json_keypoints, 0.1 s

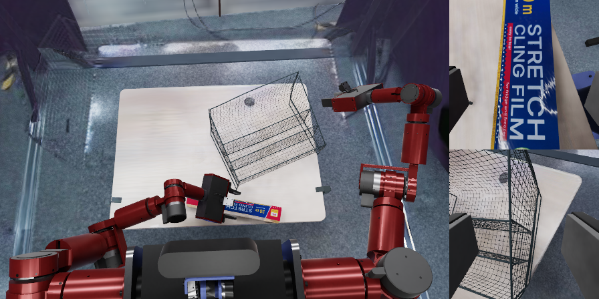R 579 -412 245, 39 52 -76, 49 -82 -31, 55. L 267 -62 75, -8 -67 -74, -97 23 -10, 78. Camera 6 -28 1291, 36 -1 -93, -4 -100 -1
{"right": {"points": [531.9, -474.8, 336.6, 560.3, -381.8, 256.8, 596.9, -443.1, 233.7]}, "left": {"points": [277.4, 17.8, 163.4, 220.0, -51.1, 69.7, 314.9, -73.5, 79.3]}}

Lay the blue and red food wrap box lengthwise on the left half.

{"right": {"points": [531.8, -474.6, 336.5, 560.5, -382.1, 256.7, 596.7, -442.7, 233.9]}, "left": {"points": [277.4, 14.6, 154.6, 220.1, -54.2, 60.9, 315.0, -76.7, 70.6]}}
